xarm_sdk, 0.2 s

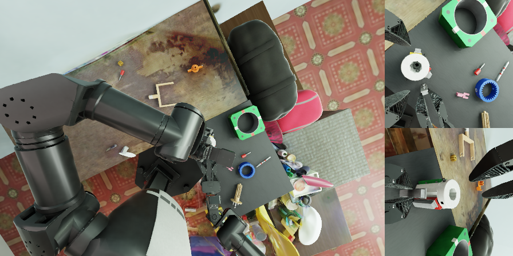R 296 -38 51, 62 59 -51, 69 -72 0, 13. L 354 27 144, 9 -36 -93, -91 -40 7, 77. Camera 416 173 819, -8 -7 -99, 66 -75 0
right.set_servo_cartesian([296.1, -38.3, 50.5, -179.6, -59.0, 43.4])
right.set_gripper_position(124)
left.set_servo_cartesian([353.7, 27.4, 143.5, 175.7, -21.1, -64.8])
left.set_gripper_position(708)

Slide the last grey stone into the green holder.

right.set_servo_cartesian([299.7, -36.3, 52.5, -180.2, -59.2, 44.0])
right.set_gripper_position(0)
left.set_servo_cartesian([354.5, 27.8, 138.7, 176.9, -19.7, -66.2])
left.set_gripper_position(706)
